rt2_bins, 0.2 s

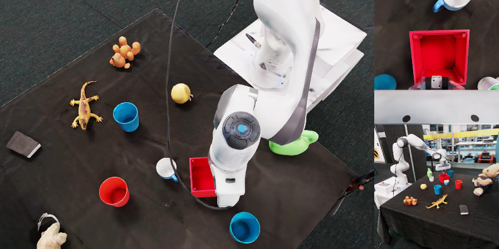R 521 209 119, 1 -3 -100, -65 -76 2, 15. Camera 739 318 851, -30 -33 -89, -74 67 0

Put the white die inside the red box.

0 128 127 127 128 129 129 228
